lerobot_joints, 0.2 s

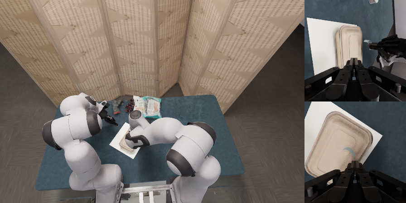R joints 72 2 -26 -147 4 151 -7, 315 77 112, 0 3 -100, 7 -100 -3, 1. L joints 8 11 11 -133 -37 100 22, 386 241 157, -32 -71 -62, -29 -55 78, 1. Camera -128 -32 1223, 57 1 -82, 2 -100 1
{"right_j1.pos": 71.9, "right_j2.pos": 2.1, "right_j3.pos": -25.9, "right_j4.pos": -147.2, "right_j5.pos": 4.4, "right_j6.pos": 150.6, "right_j7.pos": -6.6, "right_grip.pos": 2, "left_j1.pos": 8.1, "left_j2.pos": 10.7, "left_j3.pos": 11.2, "left_j4.pos": -132.6, "left_j5.pos": -36.8, "left_j6.pos": 99.6, "left_j7.pos": 22.2, "left_grip.pos": 2}

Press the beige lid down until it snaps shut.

{"right_j1.pos": 73.0, "right_j2.pos": 6.6, "right_j3.pos": -24.6, "right_j4.pos": -143.0, "right_j5.pos": 5.7, "right_j6.pos": 149.1, "right_j7.pos": -3.7, "right_grip.pos": 0, "left_j1.pos": 9.6, "left_j2.pos": 12.7, "left_j3.pos": 12.4, "left_j4.pos": -127.8, "left_j5.pos": -33.9, "left_j6.pos": 94.3, "left_j7.pos": 21.4, "left_grip.pos": 0}
